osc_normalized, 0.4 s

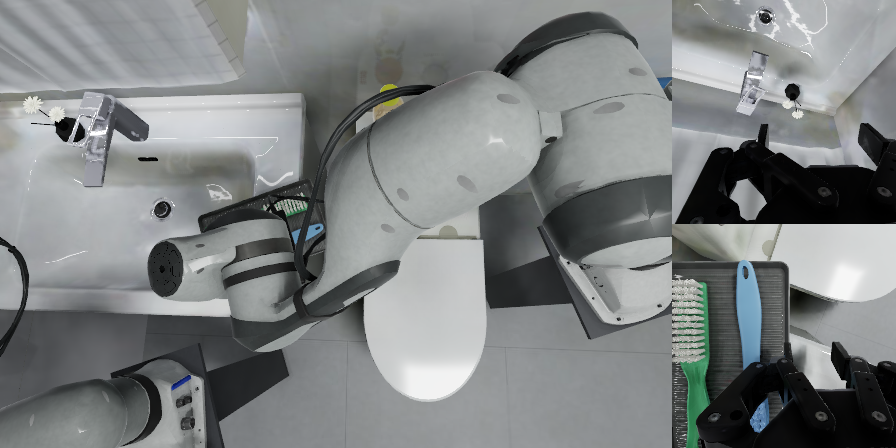R 150 139 480, 1 -24 -97, -100 1 -2, 43. L 352 531 821, 50 1 -86, 0 100 1, 87. Camera 10 -13 1290, 24 3 -97, -31 -94 -11

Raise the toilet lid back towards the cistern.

[-0.546, -0.195, -0.341, 0.051, -0.101, -0.027, -0.01, 0.000, 0.000, 0.000, 0.000, 0.000, 0.000, -1.00]
